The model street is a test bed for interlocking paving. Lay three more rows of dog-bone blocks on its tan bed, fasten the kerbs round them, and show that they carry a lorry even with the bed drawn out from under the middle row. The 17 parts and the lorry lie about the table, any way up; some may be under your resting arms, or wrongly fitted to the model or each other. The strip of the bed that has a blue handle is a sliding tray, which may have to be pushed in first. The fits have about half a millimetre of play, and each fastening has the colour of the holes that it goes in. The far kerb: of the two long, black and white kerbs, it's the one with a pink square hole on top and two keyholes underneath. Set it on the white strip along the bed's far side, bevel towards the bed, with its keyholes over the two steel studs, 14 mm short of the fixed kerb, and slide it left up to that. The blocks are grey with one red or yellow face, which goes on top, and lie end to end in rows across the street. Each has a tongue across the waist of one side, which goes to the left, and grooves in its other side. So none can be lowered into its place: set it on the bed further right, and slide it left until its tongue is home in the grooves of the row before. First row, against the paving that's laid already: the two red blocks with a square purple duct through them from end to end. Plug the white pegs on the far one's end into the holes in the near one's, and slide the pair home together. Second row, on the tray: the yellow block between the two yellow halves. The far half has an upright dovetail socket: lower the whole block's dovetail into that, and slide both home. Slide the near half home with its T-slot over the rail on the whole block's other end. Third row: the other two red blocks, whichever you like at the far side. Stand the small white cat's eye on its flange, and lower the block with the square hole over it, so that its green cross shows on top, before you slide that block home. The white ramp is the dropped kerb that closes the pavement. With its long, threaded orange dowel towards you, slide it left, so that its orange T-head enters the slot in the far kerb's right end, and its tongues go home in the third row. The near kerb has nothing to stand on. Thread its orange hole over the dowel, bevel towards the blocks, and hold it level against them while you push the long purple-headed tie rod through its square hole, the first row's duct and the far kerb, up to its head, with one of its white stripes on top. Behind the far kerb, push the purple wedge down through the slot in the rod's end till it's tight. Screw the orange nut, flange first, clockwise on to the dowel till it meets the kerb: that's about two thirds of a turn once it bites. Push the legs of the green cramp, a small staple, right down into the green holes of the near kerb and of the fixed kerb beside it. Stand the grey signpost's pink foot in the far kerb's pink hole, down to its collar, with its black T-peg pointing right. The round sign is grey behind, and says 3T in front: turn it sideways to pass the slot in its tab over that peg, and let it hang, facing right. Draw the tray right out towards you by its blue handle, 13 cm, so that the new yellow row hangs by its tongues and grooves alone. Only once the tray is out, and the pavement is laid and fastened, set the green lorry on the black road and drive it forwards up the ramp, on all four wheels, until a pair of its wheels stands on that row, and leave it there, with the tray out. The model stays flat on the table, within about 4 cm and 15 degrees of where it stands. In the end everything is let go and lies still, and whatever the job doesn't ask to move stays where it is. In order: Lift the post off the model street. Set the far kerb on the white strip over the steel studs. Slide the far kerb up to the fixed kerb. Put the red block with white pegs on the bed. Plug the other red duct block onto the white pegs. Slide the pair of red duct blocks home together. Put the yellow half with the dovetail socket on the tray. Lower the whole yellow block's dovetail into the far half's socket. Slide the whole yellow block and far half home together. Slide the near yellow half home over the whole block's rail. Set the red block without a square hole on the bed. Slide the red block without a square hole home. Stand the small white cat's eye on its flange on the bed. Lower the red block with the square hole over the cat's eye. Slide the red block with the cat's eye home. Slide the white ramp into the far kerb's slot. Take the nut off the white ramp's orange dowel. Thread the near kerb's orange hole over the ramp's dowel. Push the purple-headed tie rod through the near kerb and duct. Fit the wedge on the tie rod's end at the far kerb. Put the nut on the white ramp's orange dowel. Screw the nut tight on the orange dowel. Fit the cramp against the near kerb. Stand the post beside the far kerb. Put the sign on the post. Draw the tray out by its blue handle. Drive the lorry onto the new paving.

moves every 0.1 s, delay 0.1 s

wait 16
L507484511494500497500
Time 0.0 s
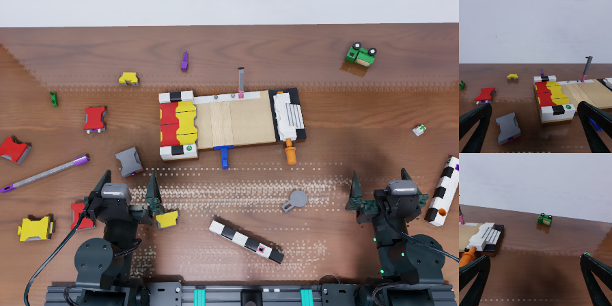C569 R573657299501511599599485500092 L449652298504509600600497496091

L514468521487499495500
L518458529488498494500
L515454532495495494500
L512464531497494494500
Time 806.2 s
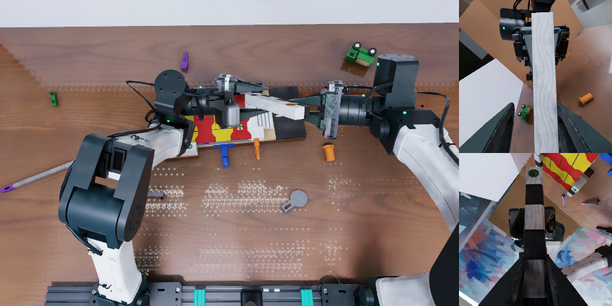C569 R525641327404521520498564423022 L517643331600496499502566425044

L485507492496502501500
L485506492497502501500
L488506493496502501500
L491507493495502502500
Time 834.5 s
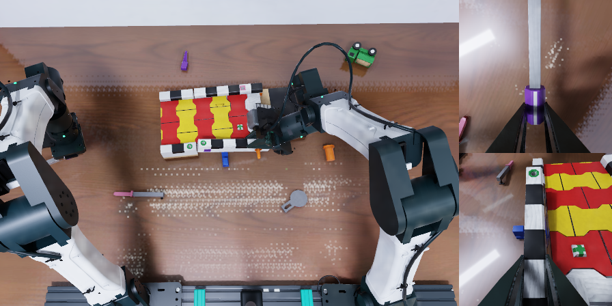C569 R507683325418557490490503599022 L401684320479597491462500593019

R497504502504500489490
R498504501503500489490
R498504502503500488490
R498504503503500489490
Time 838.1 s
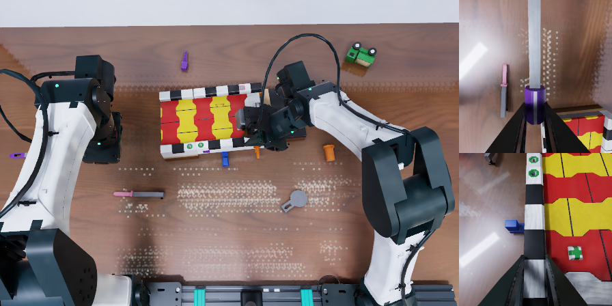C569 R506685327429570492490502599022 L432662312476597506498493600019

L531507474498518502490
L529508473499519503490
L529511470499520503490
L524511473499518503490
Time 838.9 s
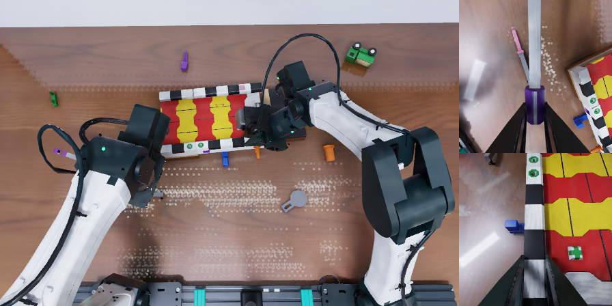C569 R506685327429570492490502599022 L452662295480596519535489593019

L520517476498521505490
L525518474498525505490
L525517476498526505490
L525517479498526506490
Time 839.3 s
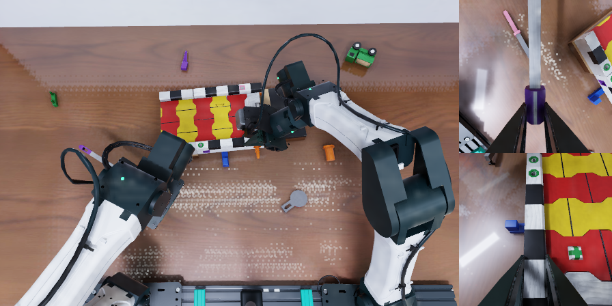C569 R506685327429570492490502599022 L461665287484596524555489583019

L525518479498526506490
L525517480498525507490
L524516481498525507490
L523516480498525507490
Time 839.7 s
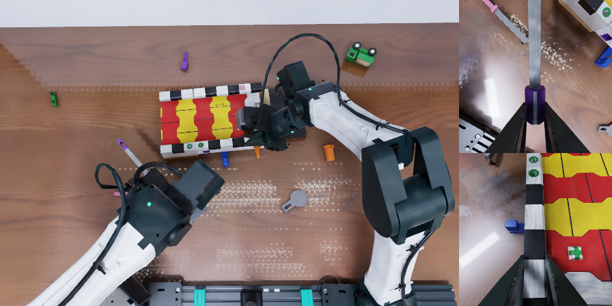C569 R506685327429570492490502599022 L471667281489596527576490564019

L521517479498525507490
L519519476498526508490
L518520475499526508490
L517523474499526509490
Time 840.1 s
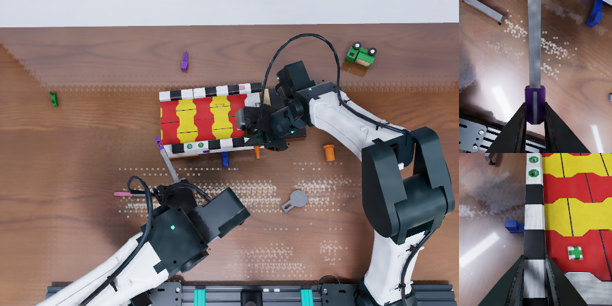C569 R506685327429570492490502599022 L481669274495596529590492542019

L516525475500525509490
L507522483500517508490
L501527489500512508490
L498531493500509507490
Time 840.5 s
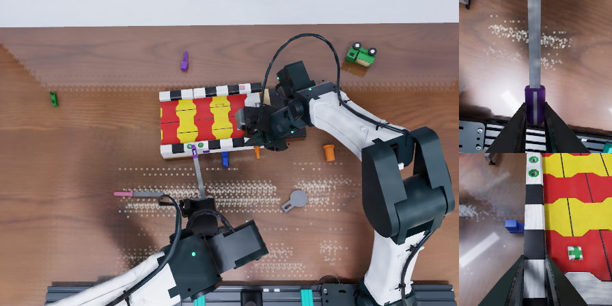C569 R506685327429570492490502599022 L488673267500596529598493521019

L497533492500509508490
L495530492500509508490
L495525494500507508490
L492522498500505507490
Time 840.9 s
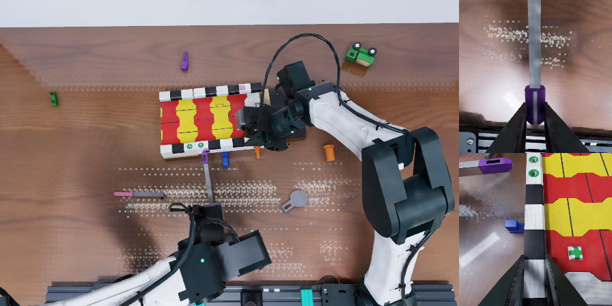C569 R506685327429570492490502599022 L490680265502596529599494514019

L491521501500504507490
L489520503500503507490
L489520503500503507490
L488520504500502507490
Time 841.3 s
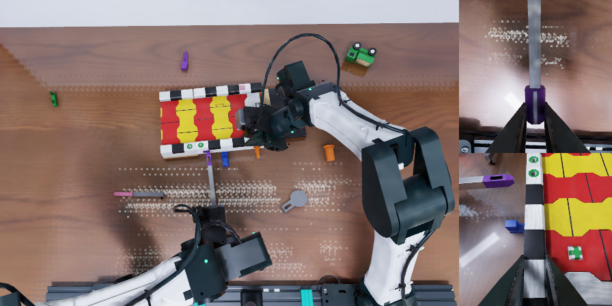C569 R506685327429570492490502599022 L491683265502596529599494512019

L488520504500502507490
L488517503500502507490
L488515501500502507490
L489513501500502506490
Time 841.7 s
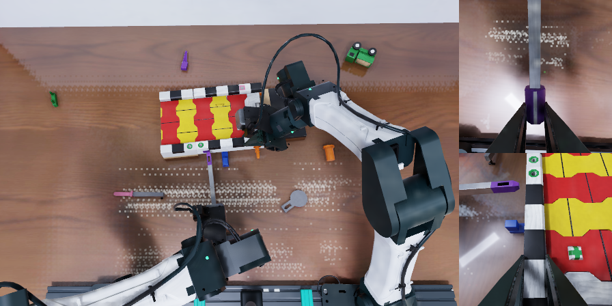C569 R506685327429570492490502599022 L490685266502596529599495512019

L489513501500502506490
L489513501500501506490
L489512500500501506490
L489512500500501506490
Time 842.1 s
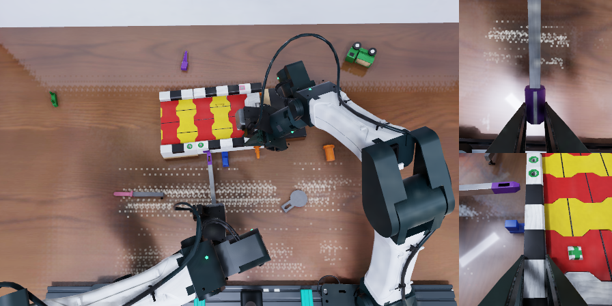C569 R506685327429570492490502599022 L490685266502596529599495511019

L489512500500501506490
L490512500500501506490
L489512500500501506490
L492509501500501505490
L493507501500501504490
L493507501500501504490
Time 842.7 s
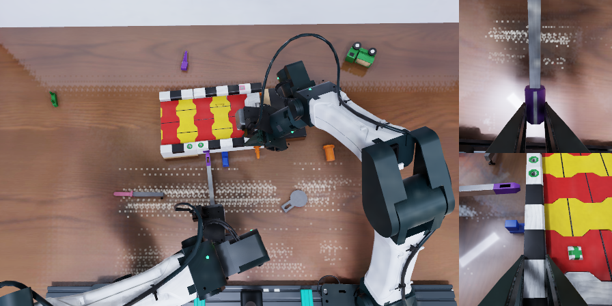C569 R506685327429570492490502599022 L489686266500596529599497511019

L494507501500501504490
L494507501500501504490
L494507501500501504490
L494507501501501504490
L494507501501501504490
L494507501500501504490
L494507501500501504490
L494507500500501504490
L494507501500501503490
L494507501500501503490
L492509500500502505490
L490511499500502506490
L490512499501502506490
L491511499501502505490
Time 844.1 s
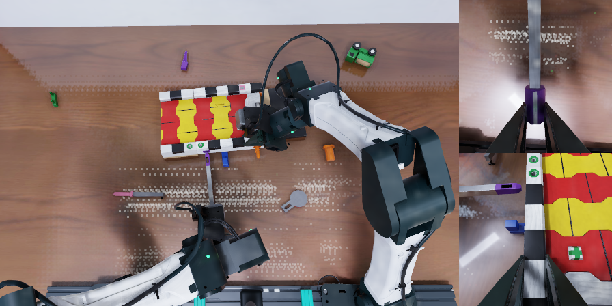C569 R506685327429570492490502599022 L488687266499596529599498511019

L493509499501502505490
L494507499500502504490
L494507500500502504490
L497504500500501502490
L499501500500500501490
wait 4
L499501502499501501490
L499502504497501501490
L499502503
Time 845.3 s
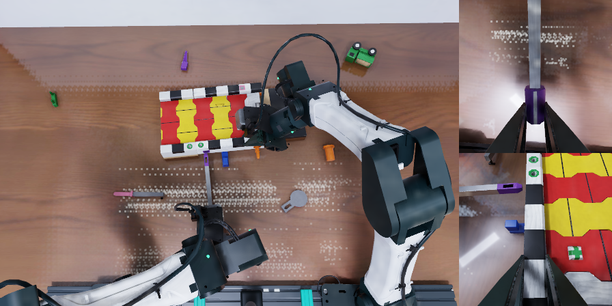C569 R506685327429570492490502599022 L488688266497596529599499511019

L501502501498502500490
L502501500
hold
hold
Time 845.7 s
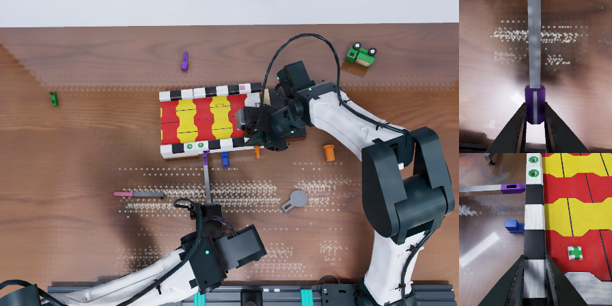C569 R506685327429570492490502599022 L487688267497596528599500511019

hold
L502500500
hold
hold
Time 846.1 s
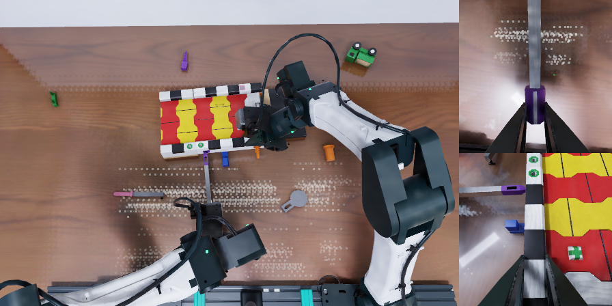C569 R506685327429570492490502599022 L487688267497596528599500510019

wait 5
L501500503
L500500505
L500500506
L500500506
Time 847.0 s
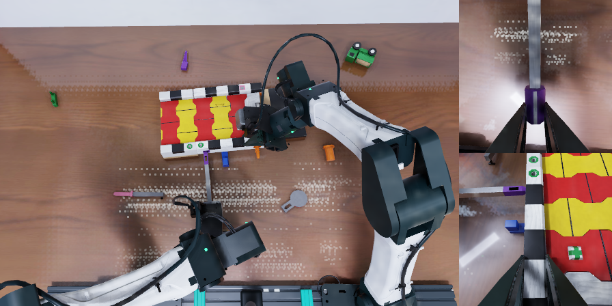C569 R506685327429570492490502599022 L487688268498596527599499510019

L500500507
L500500507
L500499508
L500499508
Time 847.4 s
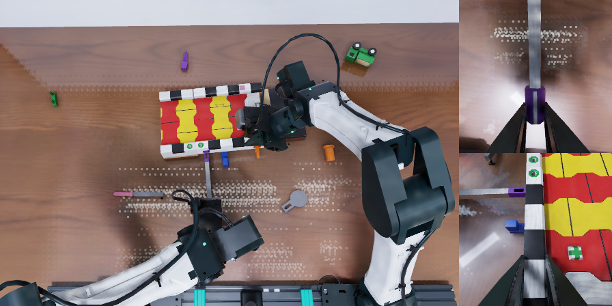C569 R506685327430570492490502600022 L487688269498596527600499509019

L500500506
L500500503
hold
hold
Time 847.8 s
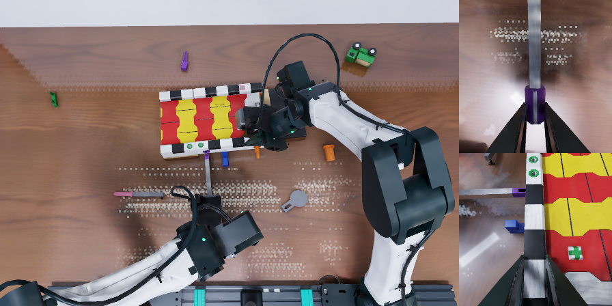C569 R506685327430570492490502600022 L487688271498596527600499509019

hold
hold
hold
hold
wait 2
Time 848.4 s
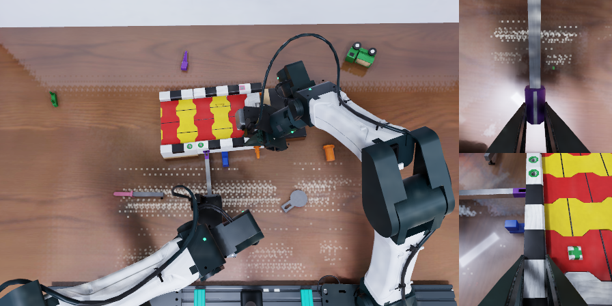C569 R506685327430570492490502600022 L487688271498596527600500509019

L500499504
L500499507
L499499509
L499500509
L499500506
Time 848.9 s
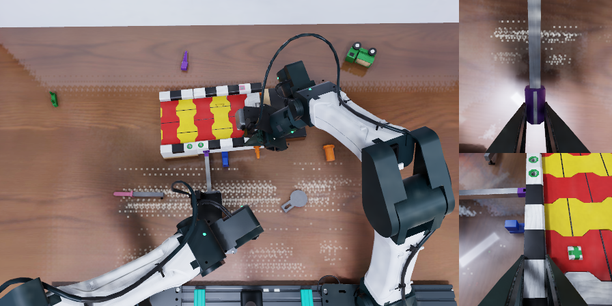C569 R506685327430570492490502600022 L487688273498596527600500510019

L499499506
L499499507
L500500506
L500500506
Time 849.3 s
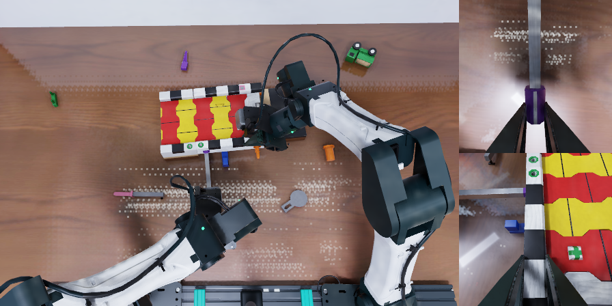C569 R506685327430571492490502600022 L487688275497596527600500509019

L499500508
L499500507
L499500505
L500500503
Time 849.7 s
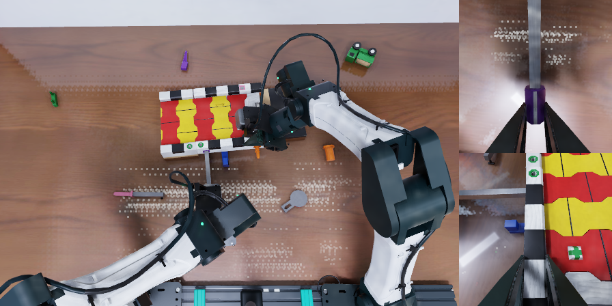C569 R506685327430571492491502600022 L487688276498596526600500509019

L500500502
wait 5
L499500506
L499500511
L498499515
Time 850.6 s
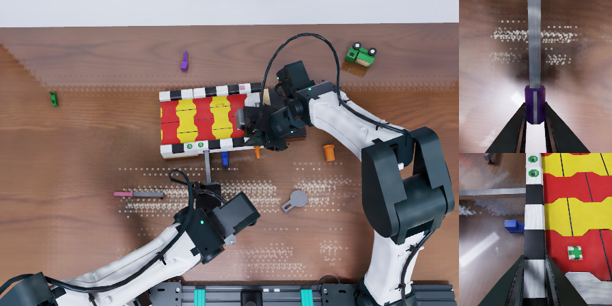C569 R506685327430571492491502600022 L487688278498596527600500510019

L498499516
L499499511
L499499510
L499499509
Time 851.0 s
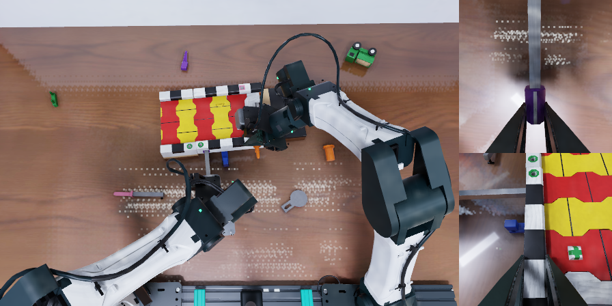C569 R506685327430571492491502600022 L486688282498596526600500510019

L499499510
L499499510
L499499510
L499499511
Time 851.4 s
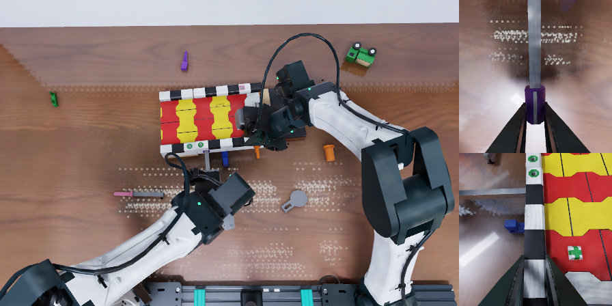C569 R506685327430571492491502600022 L486688285498596526600500510019

L499499509
L500499506
L500499503
hold
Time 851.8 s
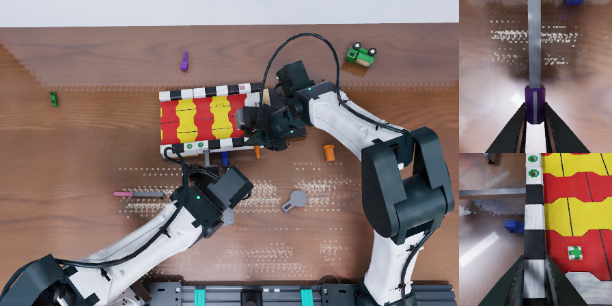C569 R506685327430571492491502600022 L486688287498596526600500509019

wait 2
L500499506
L499499510
L499499513
L499499514
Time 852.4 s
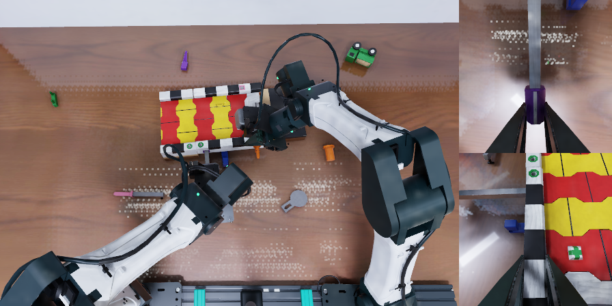C569 R506685327430571492491502600022 L486688288498597526600500510019

L499499514
L499499512
L499499510
L499499509
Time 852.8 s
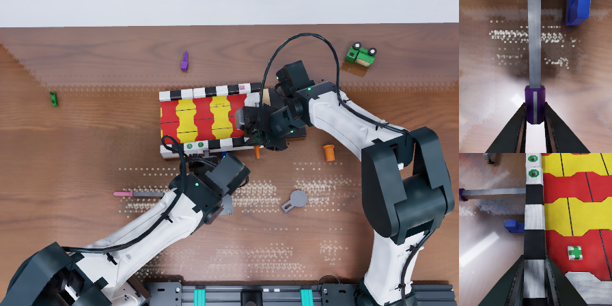C569 R506685327430571492491502600022 L485688292498597526600500510019

L499499510
L499499510
L500499507
L500500504
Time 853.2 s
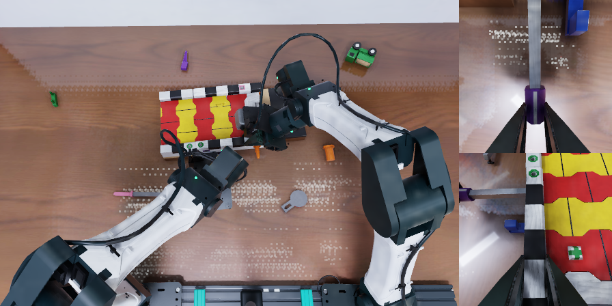C569 R506685327430571492491502600022 L485688295498597526600500509019

L500500502
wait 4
L500500506
L499500511
L499500515
L499500516
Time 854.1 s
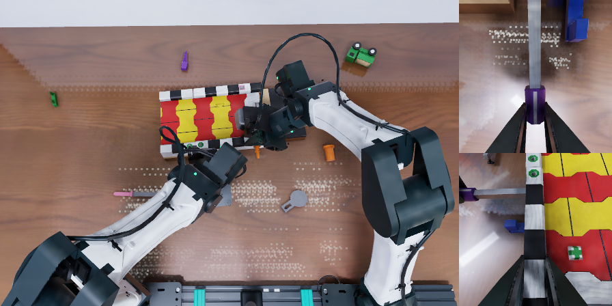C569 R506685327430571492491502600022 L485688297498597526600500510019

L499500516
L499500516
L500500512
L500501511
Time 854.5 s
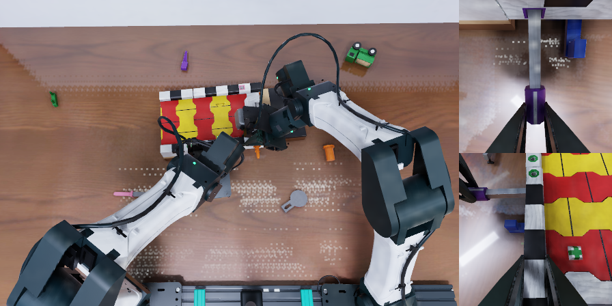C569 R506685327430571492490502600022 L484688302498597526600500510019

L500501511
L500501512
L500501511
L500501511
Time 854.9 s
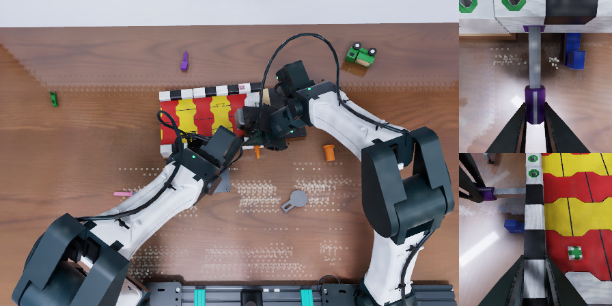C569 R506685327430571492490502600022 L484688304498597526600500510019

L500501512501501501490
L500501510
L501501507
L501501505
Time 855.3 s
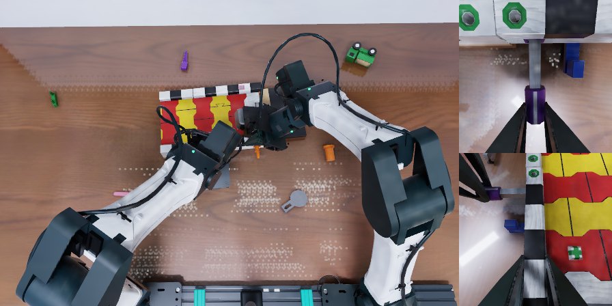C569 R506685327430571492490502600022 L484688306498597526600500509019

L501501505
L501501505
L501501505
L501501505
L501501505
L501501505
L501501504
L501501504
L501501504
L501501505
L501501505
L500501508
L500501511
L500501513
L500500513
L500500512
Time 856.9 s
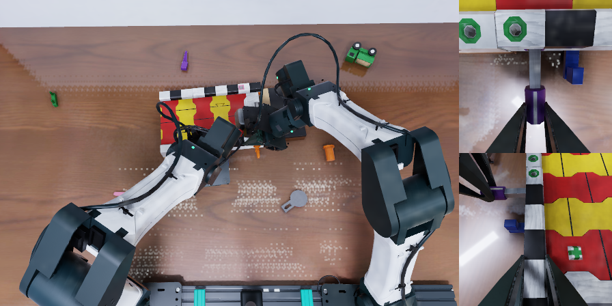C569 R506685327430571492490501600022 L484688309497597526600500509019

L500500512
R500501498 L500500509
R500501498 L500500506
R500501498 L500500504
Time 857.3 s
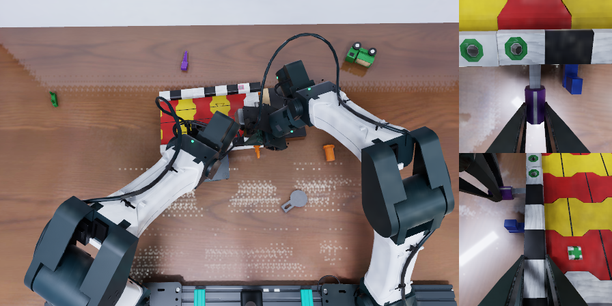C569 R506685327430571492490501600022 L484688311497597526600500509019

R500501498 L501500503
R500501498 L501500503
R500501498 L501500503
R500501498 L501500502
R500501498 L501500502
R500501498 L501500502
R500501498 L501500502
R500501498 L501500502
R501501498 L501500502
R500501498 L501500502
R500501498
R500501498
R500501498 L500500506
R500501498 L500500509
R500501498 L500500511
R500501498 L500500511
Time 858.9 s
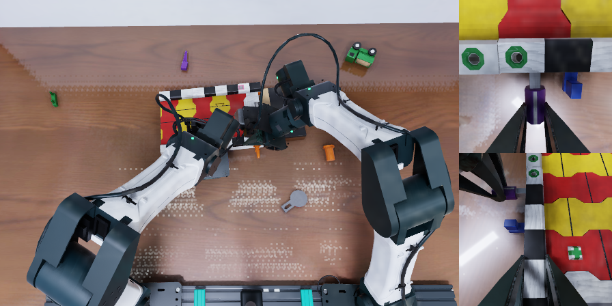C569 R506685327430571492490501600022 L483688313497597526600500509019

R501501498 L500500509
R500501498 L500500510
R500501498 L500500510
R501501498 L500500509
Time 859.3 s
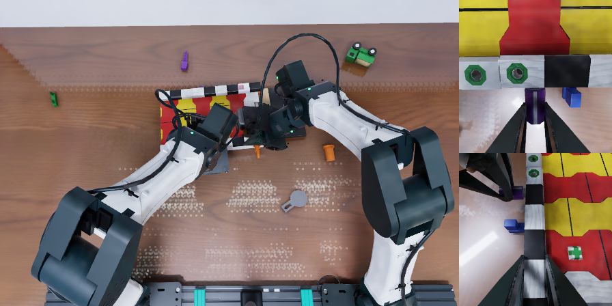C569 R506685327430571492490501600022 L483688315497596526600501509019

R501501498 L500500506
R500501498 L501500503
R500501498 L501500503
R501501498 L501500503
R501501498 L501500503
R501501498 L501500503
R500501498 L501500503
R500501498 L501500503
R500501498 L501500503
R501501498 L501500503
R501501498 L501500503
R500501498 L501500503
R500501498 L501500503
R500501499500500500525 L501500503
R500501499500500500525 L501500503
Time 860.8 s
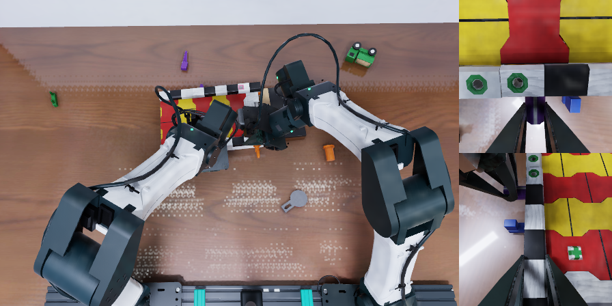C569 R506685327430571493490500600024 L483688317497596526600501509018

R501501498499500500520 L501500503
R504502495497501499500 L501500503
R509495498497501498500 L501500503
R514488499497501498500 L501500502
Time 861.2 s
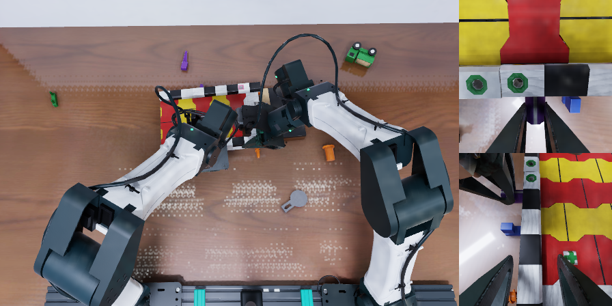C569 R505684328429570494489498599046 L483688317497596526600501509018

R521479502 L501500502
R525469507 L501500503
R531462511504502500500 L501500503
R532457511506501501500 L501500503
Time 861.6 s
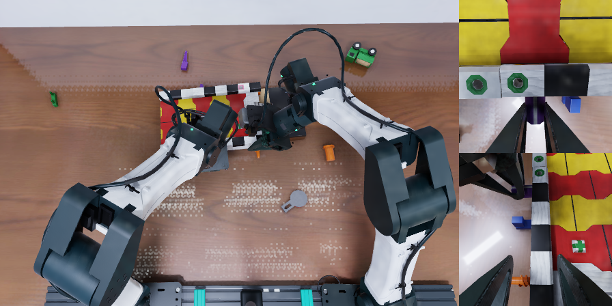C569 R509683326431571488489506599046 L483688317497596526600501509018

R522461509507501501500 L501500503
R513466509508500502500 L501500502
R507473505507500501500 L501500503
R506476503505500501500 L501500503
